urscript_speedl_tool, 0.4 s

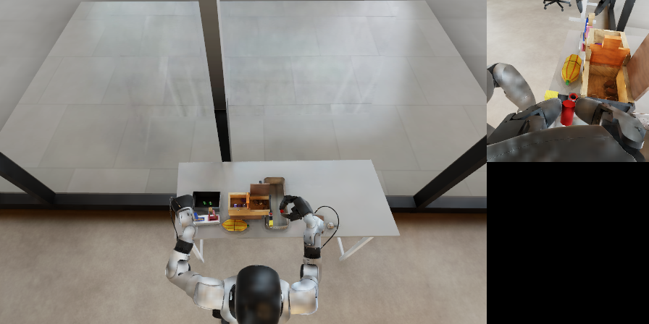R 147 1068 430, -87 48 -12, -17 -5 98, 13, tips -18 90 121, -17 110 114, -53 60 56. L -229 1088 435, 6 100 -7, -13 8 99, 37, tips 3 60 128, 3 104 132, 42 40 58. Camera 1204, -1 85 53, 100 1 0

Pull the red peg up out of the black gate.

speedl(in_tool([-0.124, -0.035, -0.033, 0.05, -1.36, 0.10]), a=5) # right
rq_move(255) # right
set_thumb([0.000, 0.000, 0.000]) # right
set_index([0.000, 0.000, 0.000]) # right
set_middle([0.000, 0.000, 0.000]) # right
speedl(in_tool([0.000, 0.000, 0.000, 0.00, 0.00, 0.00]), a=5) # left
rq_move(158) # left
set_thumb([0.000, 0.000, 0.000]) # left
set_index([0.000, 0.000, 0.000]) # left
set_middle([0.000, 0.000, 0.000]) # left
